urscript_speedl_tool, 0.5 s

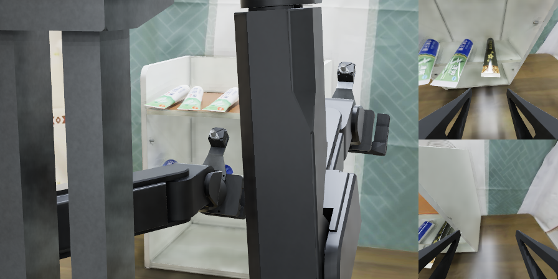R 234 239 1204, 29 35 89, 95 3 -32, 99. L 33 349 1191, 35 41 84, 92 -1 -39, 62. Camera 532, 0 20 98, 100 0 0

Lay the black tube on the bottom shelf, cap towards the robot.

speedl(in_tool([0.000, 0.000, 0.000, 0.00, 0.00, 0.00]), a=5) # right
rq_move(3) # right
speedl(in_tool([0.002, 0.003, 0.015, 0.00, 0.00, 0.00]), a=5) # left
rq_move(93) # left
